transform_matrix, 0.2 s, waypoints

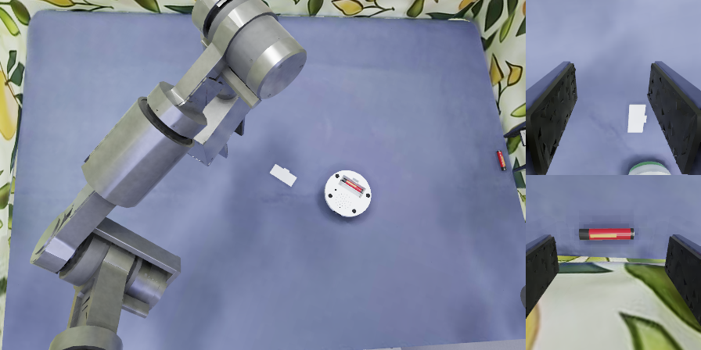R 492 -336 54, 1 -5 -100, 100 1 1, 64. L 535 234 111, -4 -5 -100, 78 -62 -1, 40. Camera 293 271 757, 26 -13 -96, -11 -99 10
right matrix: -0.008 1.000 0.012 0.492 0.999 0.009 -0.051 -0.336 -0.051 0.012 -0.999 0.054; gripper: 0.064
left matrix: 0.623 0.781 -0.044 0.535 0.779 -0.625 -0.046 0.234 -0.063 -0.006 -0.998 0.111; gripper: 0.040

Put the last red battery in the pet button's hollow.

right matrix: -0.018 1.000 0.003 0.487 0.999 0.018 -0.045 -0.335 -0.045 0.002 -0.999 0.014
left matrix: 0.622 0.781 -0.044 0.535 0.780 -0.624 -0.046 0.234 -0.063 -0.006 -0.998 0.111
